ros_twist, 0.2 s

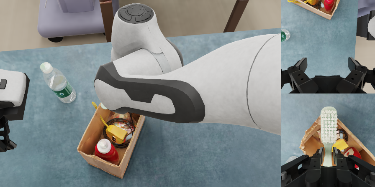R 436 69 205, -2 12 -99, -95 -31 -2, 21. L 321 332 307, -3 1 -100, -100 1 3, 85. Camera 84 49 866, 48 -4 -88, -9 -100 0

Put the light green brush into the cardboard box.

right_twist: {linear: {x: -0.044, y: 0.054, z: 0.011}, angular: {x: 0.00, y: 0.00, z: 0.30}}
right_gripper: {position: 0.000}
left_twist: {linear: {x: 0.000, y: 0.000, z: 0.000}, angular: {x: 0.00, y: 0.00, z: 0.00}}
left_gripper: {position: 0.085}
